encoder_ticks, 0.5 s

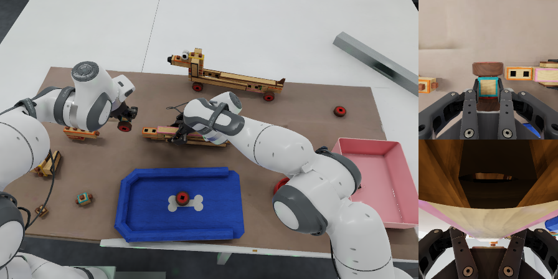R joints 32 43 7 -85 59 143 83, 574 176 35, 0 71 -71, -100 0 0, 64. L joints -18 -4 7 -130 4 141 -11, 567 339 139, 25 0 -97, 1 -100 0, 31. Camera 0 -1 975, 51 1 -86, 6 -100 2
2415,2535,2129,1078,2714,3681,2998,64,1842,2003,2126,564,2092,3655,1918,31

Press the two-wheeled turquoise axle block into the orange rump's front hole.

2412,2529,2130,1068,2716,3677,2997,25,1842,2003,2126,564,2092,3654,1918,0
